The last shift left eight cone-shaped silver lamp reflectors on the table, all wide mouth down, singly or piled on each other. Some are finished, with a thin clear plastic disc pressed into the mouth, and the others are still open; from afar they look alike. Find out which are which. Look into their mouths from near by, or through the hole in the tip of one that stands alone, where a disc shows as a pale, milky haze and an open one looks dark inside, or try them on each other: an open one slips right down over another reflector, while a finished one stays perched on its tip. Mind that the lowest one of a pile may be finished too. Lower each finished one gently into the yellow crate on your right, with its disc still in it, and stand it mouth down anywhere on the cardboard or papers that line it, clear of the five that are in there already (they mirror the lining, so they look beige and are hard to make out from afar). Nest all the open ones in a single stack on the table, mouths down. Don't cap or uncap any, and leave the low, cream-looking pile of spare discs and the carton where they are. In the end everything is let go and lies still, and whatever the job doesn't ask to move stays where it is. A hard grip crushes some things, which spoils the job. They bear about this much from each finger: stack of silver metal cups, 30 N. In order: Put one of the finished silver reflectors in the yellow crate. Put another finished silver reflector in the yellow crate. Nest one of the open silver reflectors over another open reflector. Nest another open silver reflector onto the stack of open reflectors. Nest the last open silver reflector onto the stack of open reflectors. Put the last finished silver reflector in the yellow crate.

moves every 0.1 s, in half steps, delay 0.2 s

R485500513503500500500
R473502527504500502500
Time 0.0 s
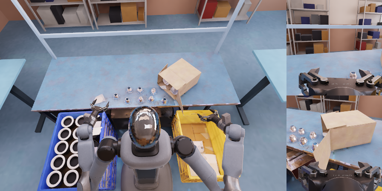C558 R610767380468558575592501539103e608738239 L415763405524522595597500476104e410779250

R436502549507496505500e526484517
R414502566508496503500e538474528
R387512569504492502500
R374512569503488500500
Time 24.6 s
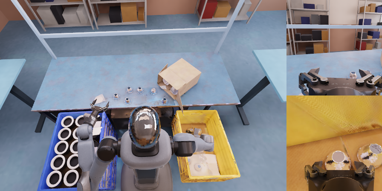C558 R628925392511583555597502477086e612777318 L415763405524522595597500476104e410779250

R499490499
R500478497
R502452496
R496434493
R489408491
R479394489
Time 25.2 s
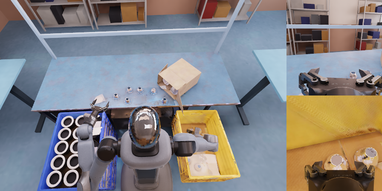C558 R631915392512583555597501477086e619768316 L415763405524522595597500476104e410779250

R468380483503494503500e565396456
R457372476503488503500e557392452
R446374460503482503500
R443372460504478502500
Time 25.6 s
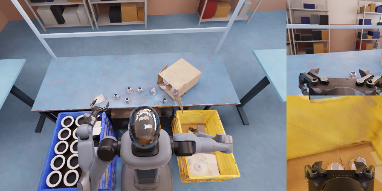C558 R628892389511582556598501480086e632748310 L415763405524522595597500476104e410779250

R437376454504478502500
R438378451504478502500
R428384452504480502500
R421388453504480502500
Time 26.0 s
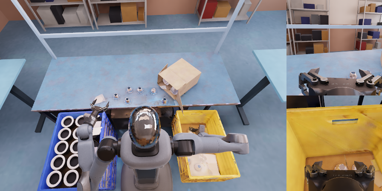C558 R619865382502580560600501495086e638724305 L415763405524522595597500476104e410779250

R396402459503478503500
R386416462504478502500
R364440471504480502500
R360462472503480503500e499508511
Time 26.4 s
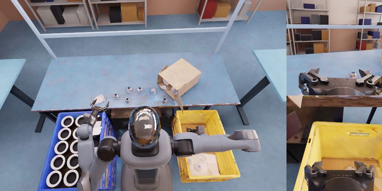C558 R602844375493577563599500510086e639707304 L415763405524522595597500476104e410779250

R349472490504480504500e504538507
R353478500504480502500
R361466530503488503500
R374454556
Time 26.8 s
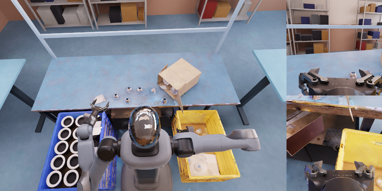C558 R574838373485576564597499524086e639712305 L415763405524522595597500476104e410779250

R391440589501506501500
R406436599500512503500
R424426616500514503500e464650514
R438426620500516503500e446656532
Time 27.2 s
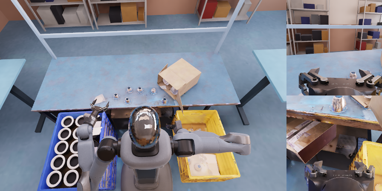C558 R554829387487577562598499521086e636733306 L415763405524522595597500476104e410779250

R463428624501518501500
R480434625500516500500
R499444610500512500500
R509454594500510500500
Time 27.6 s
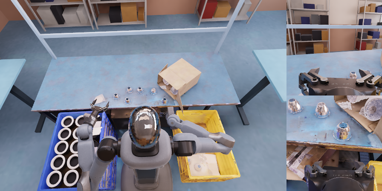C558 R545816409494579561599500510086e627756315 L415763405524522595597500476104e410779250

R516472563499510499500e492486558
R512482543500506500500e504470547
R510494520
R504500507
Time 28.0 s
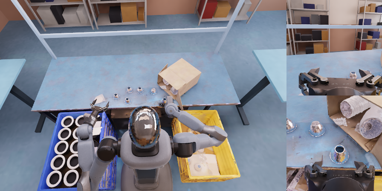C558 R546809423497579561600500505086e623761326 L415763405524522595597500476104e410779250

hold
hold
hold
hold
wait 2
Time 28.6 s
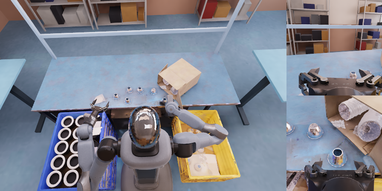C558 R546809424497579561600500505086e623759328 L415763405524522595597500476104e410779250

hold
R499512511
R497524521
R499542535
R500554545e491494529
R503554540e495488531
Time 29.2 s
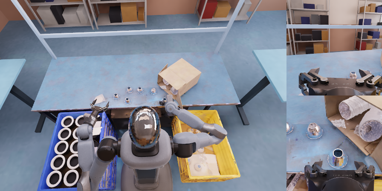C558 R546813428497579561600500505086e622760329 L415763405524522595597500476104e410779250

R508546533
R503536521
R501528513
R502514506500502500494e504486513
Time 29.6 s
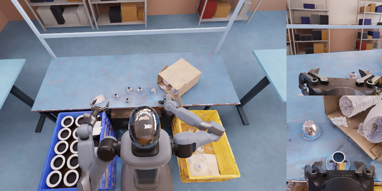C558 R546823434497579561600500505086e620759333 L415763405524522595597500476104e410779250

R501508501500500500494e508478515
R503498503501500499487
R504498502501500499487
R501500499500500500487
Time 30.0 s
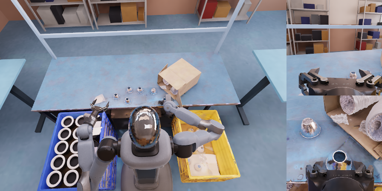C558 R546825435497579561600500504079e620758335 L415763405524522595597500476104e410779250

R500500500500500500489
R500500500500500500492
R500500500500500500494
R497480500500496500494
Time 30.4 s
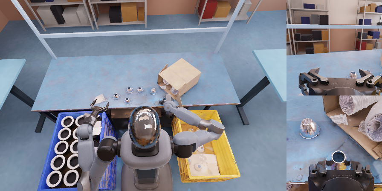C558 R546825435497579561600500504071e620758335 L415763405524522595597500476104e410779250

R494460500500494500504
R469454504503492500500
R443464505503490500500
R397476501500484500500e460510557
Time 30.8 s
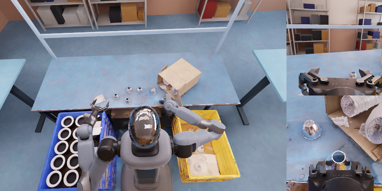C558 R544819435496579561600499508071e619757338 L415763405524522595597500476104e410779250

R375480501500482500500e445514573
R358482503501480501500
R361484503500480500500
R360486502500480500500
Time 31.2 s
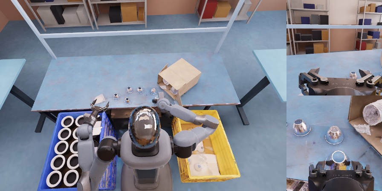C558 R521815435488579560598500520071e610760348 L415763405524522595597500476104e410779250

R364484504500480500500
R385488503500484500500e432486566
R406488506500486500500e444472561
R440492508501490499500
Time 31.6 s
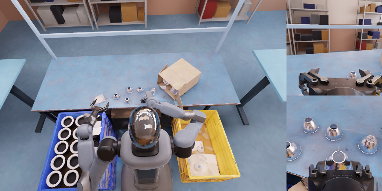C558 R493813434479579558594501533071e595763360 L415763405524522595597500476104e410779250

R460496503
R483500502e490480519
R494498502e499478514
R501498504
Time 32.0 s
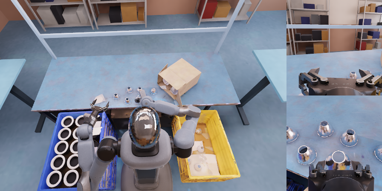C558 R484812435477579557593500537071e588760367 L415763405524522595597500476104e410779250

hold
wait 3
R477498502500496500500
R456496502500492500500
R416488499500486500500e445474541
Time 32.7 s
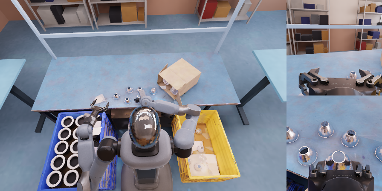C558 R483812435477579557593500538071e586758370 L415763405524522595597500476104e410779250

R394486501500484500500e426464550
R392494505501486499500
R408514505501488499500
R440546502500492500500
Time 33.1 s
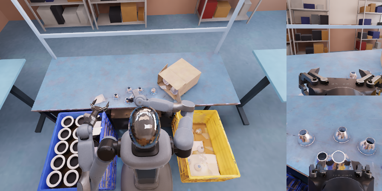C558 R463809435471579554588500547071e575755376 L415763405524522595597500476104e410779250

R467566502e471490510
R493566501e487484512
R500542503
R501516504501500499516
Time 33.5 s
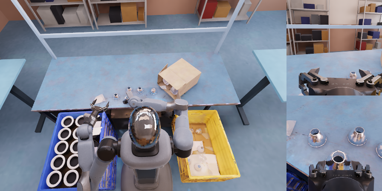C558 R455820435469579553586501550071e567754378 L415763405524522595597500476104e410779250

R499506499500500500516
R497500497500500500513e498480510
R499500499500500500505e498480510
hold
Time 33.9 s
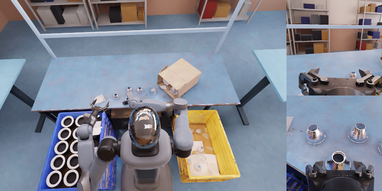C558 R455822436470579553587500550085e567753379 L415763405524522595597500476104e410779250

hold
R497500497
hold
hold
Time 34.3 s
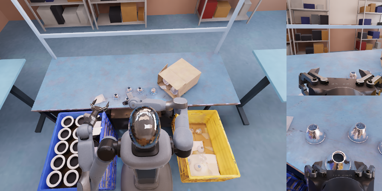C558 R455822436469579554587500550086e566752380 L415763405524522595597500476104e410779250

hold
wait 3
R502482490503492503500
R505466482505482506500
R495450491509476508500
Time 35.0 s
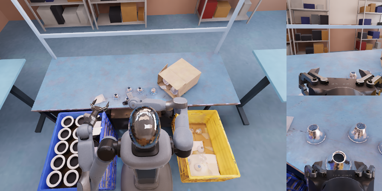C558 R454821435467578553585501552086e568750380 L415763405524522595597500476104e410779250

R478444496512472508500e529450512
R450456513514468509500e503452519
R437474532514468509500
R443492538509474508500
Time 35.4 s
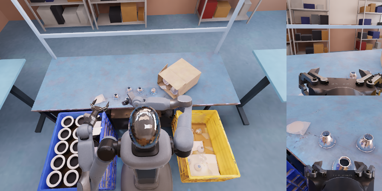C558 R448811433451571550572501569086e573744382 L415763405524522595597500476104e410779250

R450494537509476508500
R468496531508484503500
R483500526506492500500
R491500514
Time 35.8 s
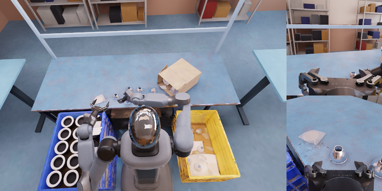C558 R437809438439565544559500581086e569740384 L415763405524522595597500476104e410779250

R500502508
R504502504
R504500504
R503500503
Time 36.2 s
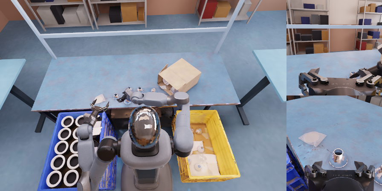C558 R435809440438565544558500582086e566739384 L415763405524522595597500476104e410779250

R503500503
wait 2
R491512511
R479524519
R460542525
R453554531
R462556529
R474554525
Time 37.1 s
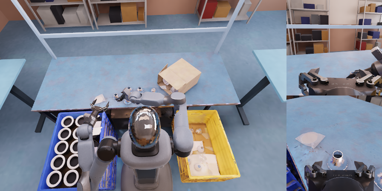C558 R428815445437564544557499582086e560742384 L415763405524522595597500476104e410779250

R485544516
R490534509e481528490
R494518502499500501494e492522491
R495508497497500503494
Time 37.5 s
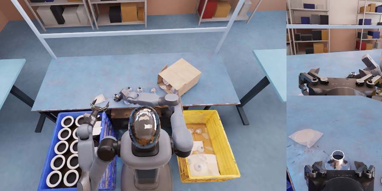C558 R425823449438564545557498582086e552745384 L415763405524522595597500476104e410779250

R496500498499500501487
R497500497500500500487
R496500496500500500487
R496500496500500500489
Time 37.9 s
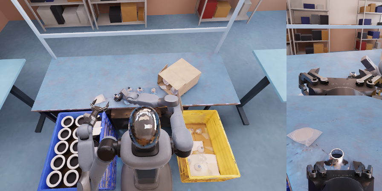C558 R425825449438565544558499582074e551747383 L415763405524522595597500476104e410779250

R496500496499500501492
R497500497500500500494
R497500497500500500494
R499500499500500500504
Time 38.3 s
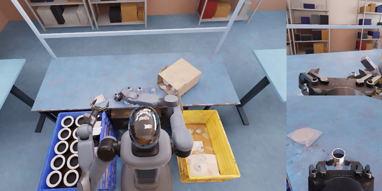C558 R424824449438564544558500582071e551748383 L415763405524522595597500476104e410779250

hold
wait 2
R500484500500502500500
R500466500500506500500
R513442496501508501500
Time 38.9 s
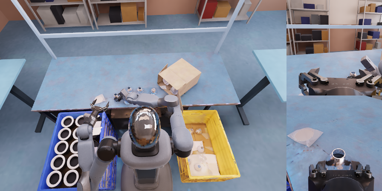C558 R424824448438565545558500581071e552747383 L415763405524522595597500476104e410779250

R525432491501510501500
R551446479500512500500
R566458466501512501500
R569472463501510501500
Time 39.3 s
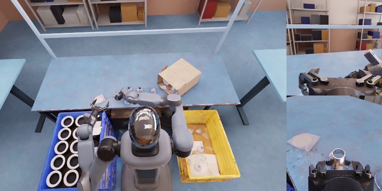C558 R430813447442565550565499576071e559746383 L415763405524522595597500476104e410779250

R557478462499508501500
R536482471499506501500
R527488482
R510494491
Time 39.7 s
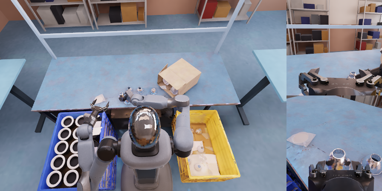C558 R443809441446565554570499571071e570746381 L415763405524522595597500476104e410779250

R506498500
hold
hold
R517494495501504501500
